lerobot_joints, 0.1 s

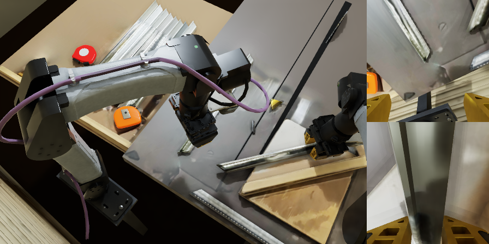R joints 25 146 132 -80 -10 65, 417 -85 29, -14 12 -98, -65 -76 0, 22. L joints -30 90 79 -80 0 -3, 232 176 161, -1 0 -100, -46 -89 1, 64. Camera -15 14 817, 33 25 -91, 59 -80 -1
{"right_j1.pos": 24.9, "right_j2.pos": 146.3, "right_j3.pos": 131.9, "right_j4.pos": -80.1, "right_j5.pos": -9.8, "right_j6.pos": 65.4, "right_grip.pos": 24, "left_j1.pos": -29.9, "left_j2.pos": 89.6, "left_j3.pos": 79.0, "left_j4.pos": -79.7, "left_j5.pos": 0.2, "left_j6.pos": -2.7, "left_grip.pos": 69}

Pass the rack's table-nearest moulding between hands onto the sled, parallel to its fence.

{"right_j1.pos": 24.0, "right_j2.pos": 146.1, "right_j3.pos": 129.7, "right_j4.pos": -78.2, "right_j5.pos": -8.8, "right_j6.pos": 63.9, "right_grip.pos": 0, "left_j1.pos": -29.6, "left_j2.pos": 89.4, "left_j3.pos": 79.0, "left_j4.pos": -80.1, "left_j5.pos": 0.1, "left_j6.pos": -3.6, "left_grip.pos": 70}
